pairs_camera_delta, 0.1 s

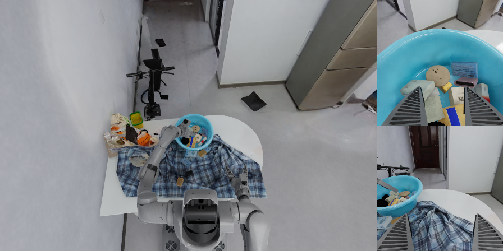R 306 267 1292, 0 -58 82, 100 1 1, 119. L 23 43 1559, 39 0 92, 82 46 -35, 78. Camera 1444, 0 -56 -83

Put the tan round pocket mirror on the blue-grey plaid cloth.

R: grip=-1 | L: position x=+14 y=-30 z=+23 rotation rx=-2.5 ry=-1.0 rz=+3.1 grip=+1
